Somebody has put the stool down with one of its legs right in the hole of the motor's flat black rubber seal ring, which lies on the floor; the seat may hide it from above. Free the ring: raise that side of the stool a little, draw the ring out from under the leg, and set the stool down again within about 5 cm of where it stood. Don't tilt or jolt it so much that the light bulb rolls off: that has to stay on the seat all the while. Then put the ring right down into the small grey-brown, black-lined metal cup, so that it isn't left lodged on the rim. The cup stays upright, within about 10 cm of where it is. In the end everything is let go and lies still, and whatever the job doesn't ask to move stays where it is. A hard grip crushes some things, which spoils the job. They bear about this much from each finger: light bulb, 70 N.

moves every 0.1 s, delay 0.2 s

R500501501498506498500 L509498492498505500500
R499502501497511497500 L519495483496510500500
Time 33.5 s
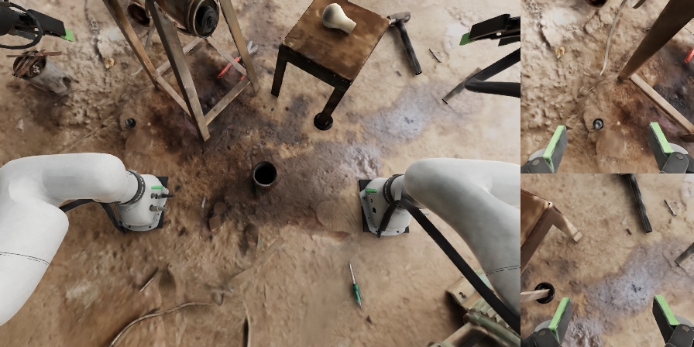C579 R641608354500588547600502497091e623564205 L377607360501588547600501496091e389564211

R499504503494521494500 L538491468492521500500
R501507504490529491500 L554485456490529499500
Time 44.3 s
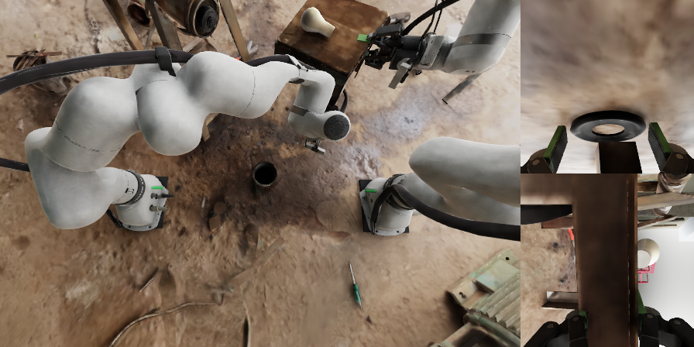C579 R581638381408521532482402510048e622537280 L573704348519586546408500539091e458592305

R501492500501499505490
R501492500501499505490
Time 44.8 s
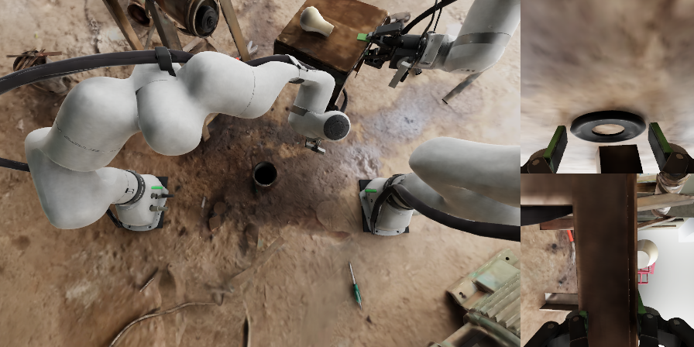C579 R580637381407520531482402510047e621537280 L573704348519586546408500539091e458592305

R502493501501499504490
R503494501501499503490
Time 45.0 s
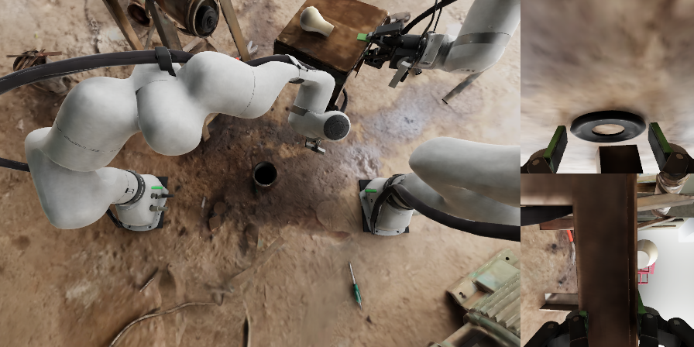C579 R580637381407520531482402510047e621537280 L573704348519586546408500539091e458592305

R504495502501500503490
R504495502501500503490
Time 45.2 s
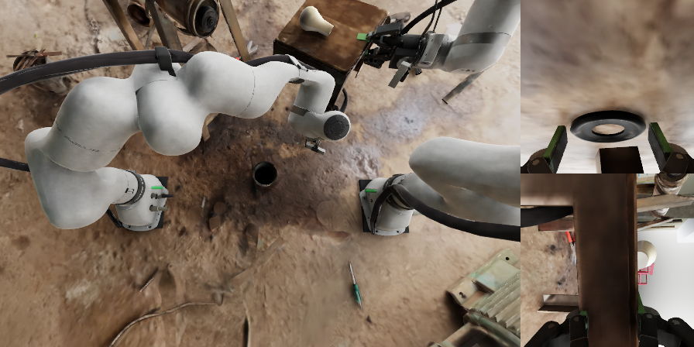C579 R580636381407519531483402510046e621537280 L573704348519586546408500539091e458592305

R504495502501500503490
R504496502501500503490
R505496502
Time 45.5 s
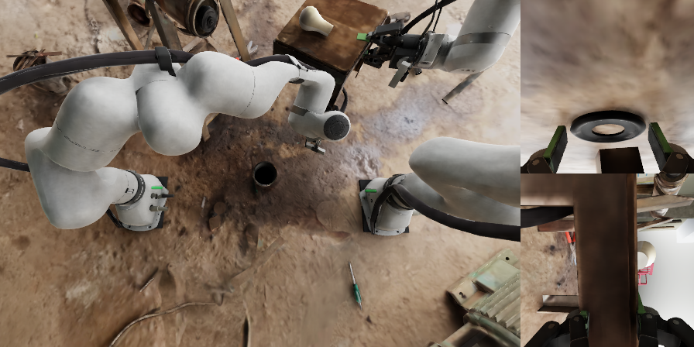C579 R580636380407519531483402510046e621537280 L573704348519586546408500539091e458592305

R505497502
R505497502 L500500500500500500479
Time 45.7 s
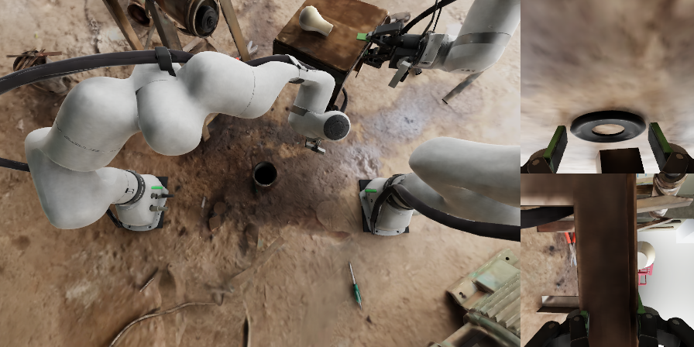C579 R580636380407519531483402510046e621537280 L573704348519586546408500539091e458592305

R505497502 L500500500500500500479
R505497502 L500500500500500500481
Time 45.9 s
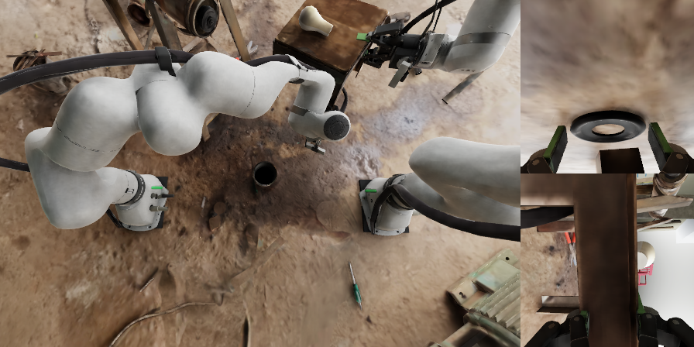C579 R580636380407519531483402510046e621537280 L573704348519586546408500539090e458592304

R505497502 L499501500500500500491
R505497502 L493499487500500501492
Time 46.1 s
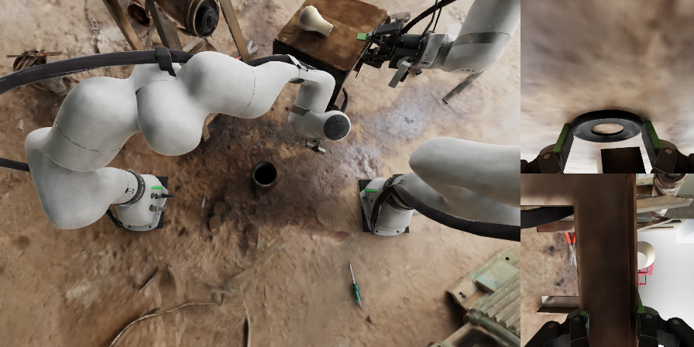C579 R580636380407519531483402510046e621537280 L573703348520586546408500539079e458592304

R505497502 L488497475500500501492
R505497502 L483496462497499502490
R505497502 L477494452494500503490
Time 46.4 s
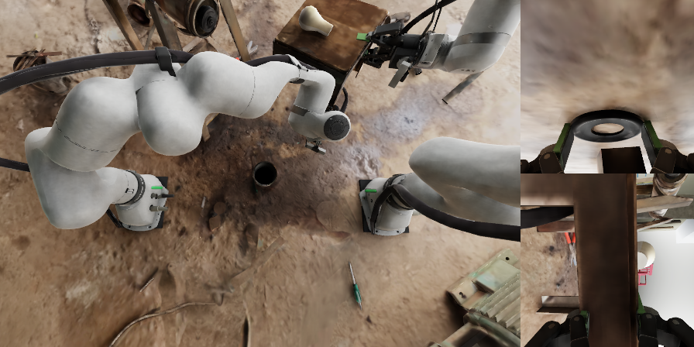C579 R580636380407519531483402510046e621537280 L573703347520586547408500539079e458592304

R505497502 L474492452489500505490
R505497502 L472489457485499507490
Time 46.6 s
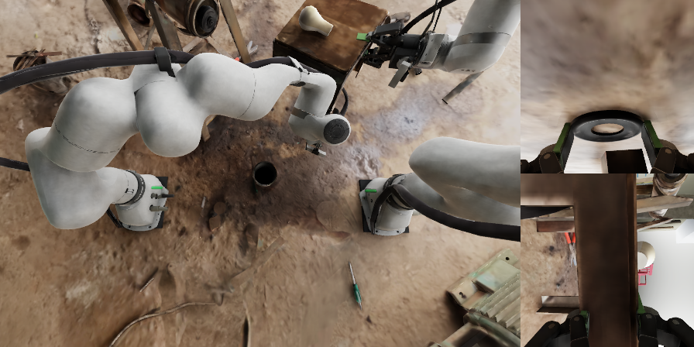C579 R580636380407519531483402510046e621537280 L573703343520586546408501539079e458590303

R505497502 L472488467484499508490
R505497502 L474487476485500509490
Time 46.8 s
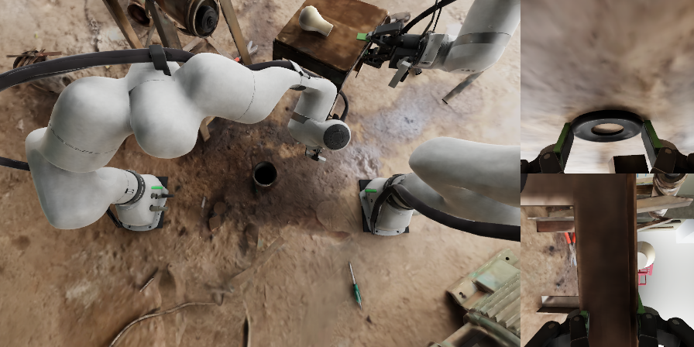C579 R580636380407519531483402510046e621537280 L572703336519588542408502539079e457588302

R505497502 L478489485489501507490
R505497502 L481491490493502506490
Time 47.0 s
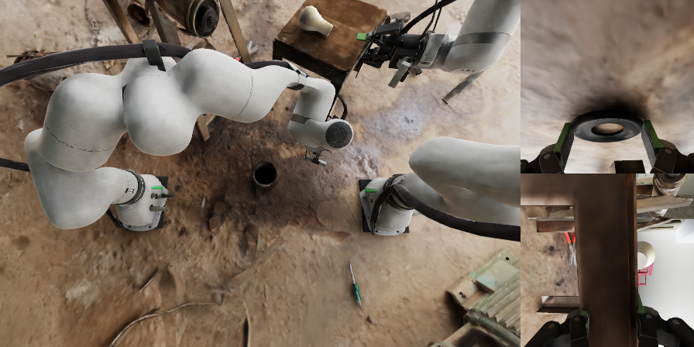C579 R580636380407519531483402510046e621537280 L570702332517592536407502537079e456586303

R505497502 L484493492496502505490
R505497502 L485494492497502505490
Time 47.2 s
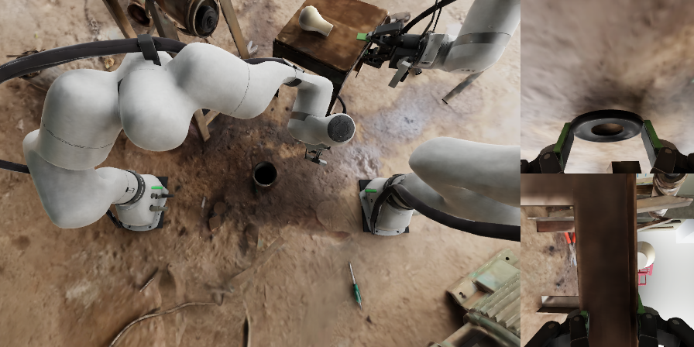C579 R580636380407519531483402510046e621537280 L569702331515594532407503537079e455585305

R505497502 L486493492498501504490
R505497502 L486493493498501504490
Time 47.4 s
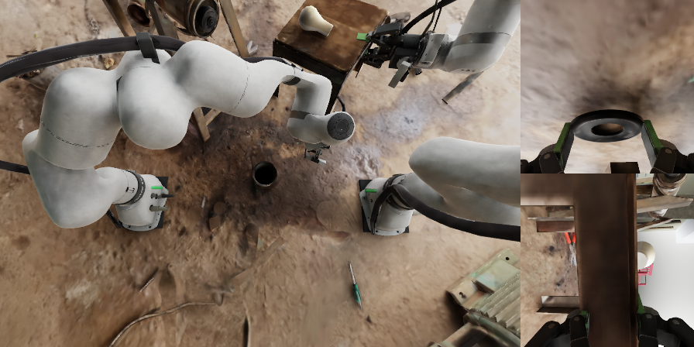C579 R580636380407519531483402510046e621537280 L568702331515594531407503537079e455585305

R505497502 L488493495498501503490
R505497502 L491494498
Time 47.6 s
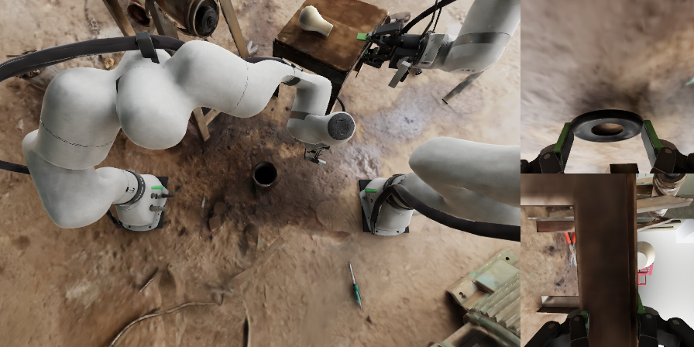C579 R580636380407519531483402510046e621537280 L568702330514594530407502538079e455584305

R505497502 L494496500
R505497502 L497499501
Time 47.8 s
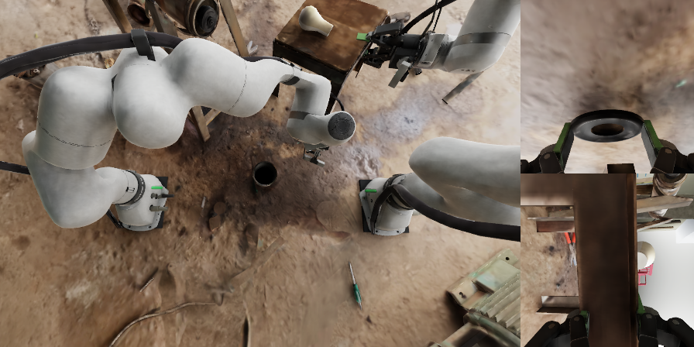C579 R580636380407519531484402510046e621537280 L566701329513595529408501538079e454583305

R505497502
R505497502 L502502499
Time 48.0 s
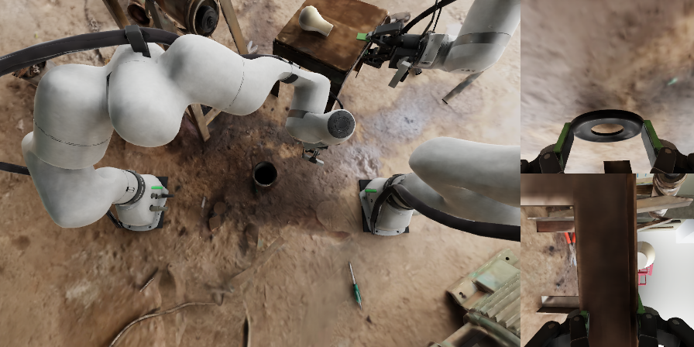C579 R580636380407519531484402510046e621537280 L565700329512595528408500539079e453582305

R505497502 L503501499
R505497502 L504501500
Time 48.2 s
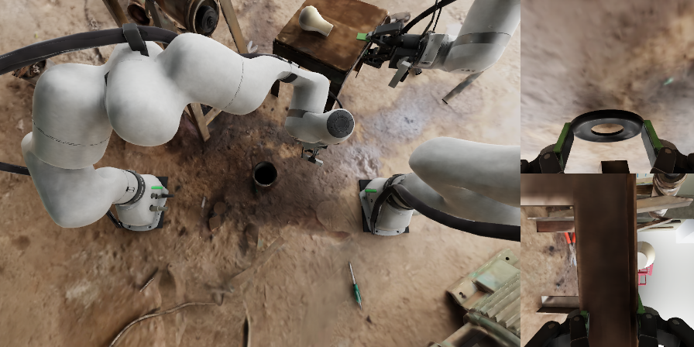C579 R580636380407519531484402510046e621537280 L564700329512595528408500539079e453581305

R505497502 L504501500
R505497502 L503501501
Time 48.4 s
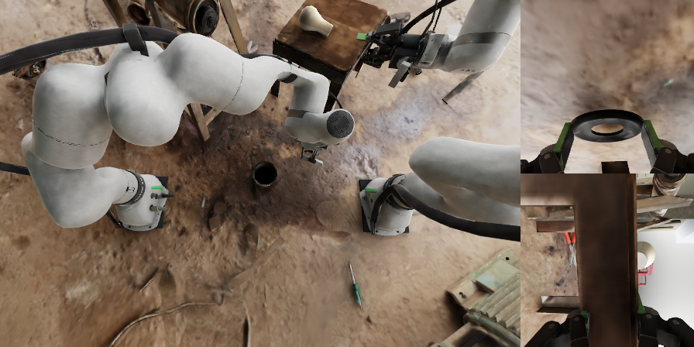C579 R580636380407519531484402510046e621537280 L564700329512595528408500539079e453581305

R505497502 L503501501
R505497502 L503501501
R505497502 L503501501
R506499502502500503490 L497491494499500500490
R507500501503500504490 L490480488
R509502500503500505490 L470466475494500503490
R510504499504500505490 L448455465489500506490
R510505499504500506490 L428450459485500509490
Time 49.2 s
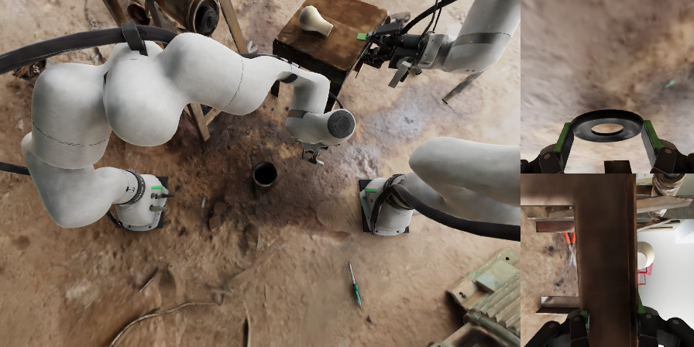C579 R580636380406518531484402510045e622537280 L564698326512596527408501538079e452580305

R511507498504500505490 L415449458482501511490
R511508498504501505490 L408453458480501513490
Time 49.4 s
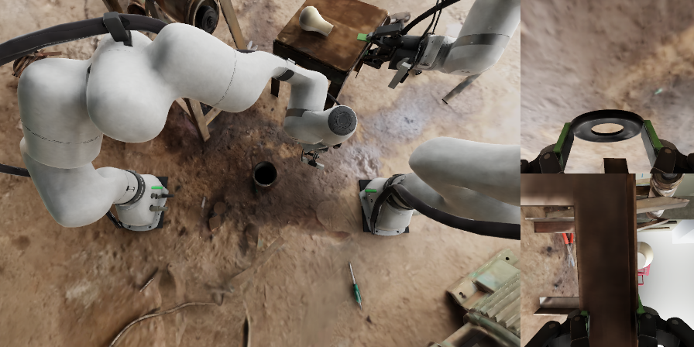C579 R580636380406516531486401509045e623537281 L560693320510598520407502538079e448574305

R511509498504501505490 L405457457477502514490
R511509498504501504490 L408459455474502514490
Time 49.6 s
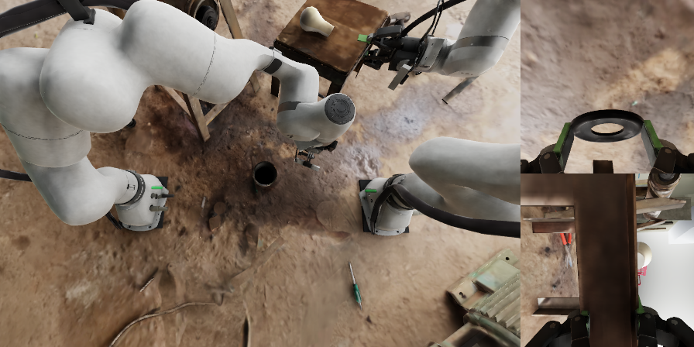C579 R580637380406514530488401508044e625537282 L550685313505600508407502537079e441566306

R511509498504501504490 L411459454472502514490
R510509499504501504490 L423465459475501511490
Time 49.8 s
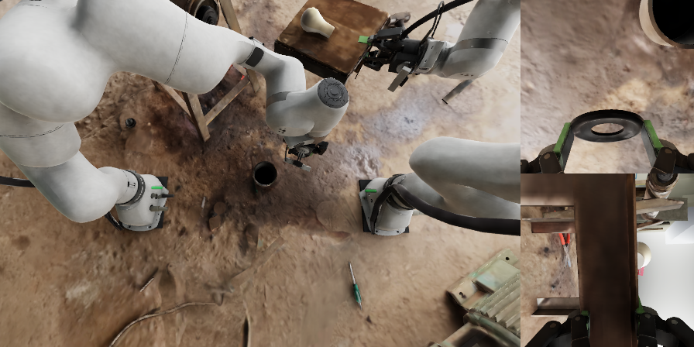C579 R581637379406512531490401507044e626537284 L538678306498600494407500537079e433559306

R510509499504501504490 L433471464479501508490
R509509499504501504490 L447485473488500505490
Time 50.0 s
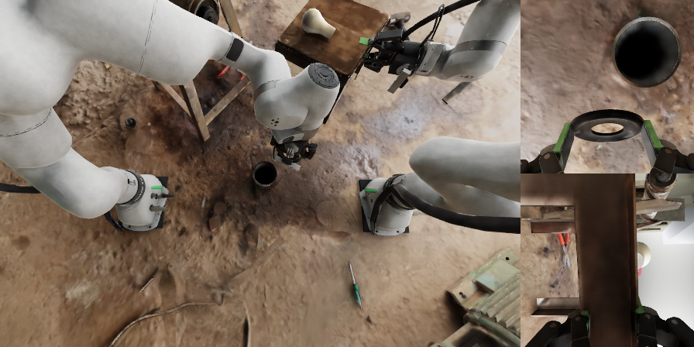C579 R582638379405511531491401506044e628538285 L527672299491597478407500538079e426554306

R509509500504501504490 L457495479494500503490
R508508500503501504490 L471500488
